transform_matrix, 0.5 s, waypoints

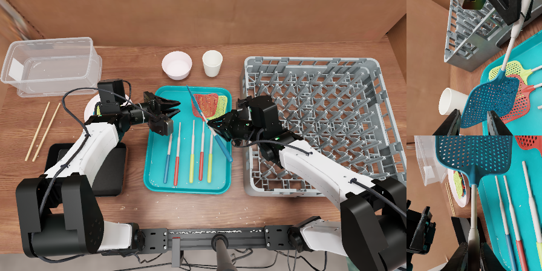R 333 5 150, 35 80 -49, -28 -41 -87, 8. L 382 113 180, 34 -86 -36, -61 9 -79, 23. Camera 70 35 793, 33 0 -94, -2 -100 -1
right matrix: 0.895 -0.280 0.348 0.333 -0.439 -0.408 0.800 0.005 -0.082 -0.869 -0.488 0.150; gripper: 0.008
left matrix: -0.717 -0.606 0.345 0.382 -0.493 0.092 -0.865 0.113 0.492 -0.790 -0.365 0.180; gripper: 0.023

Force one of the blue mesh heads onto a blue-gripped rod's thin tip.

right matrix: 0.846 -0.111 0.521 0.346 -0.427 -0.727 0.537 0.032 0.320 -0.677 -0.663 0.148; gripper: 0.000
left matrix: -0.451 -0.781 0.432 0.417 -0.796 0.133 -0.590 0.196 0.403 -0.611 -0.681 0.161; gripper: 0.022
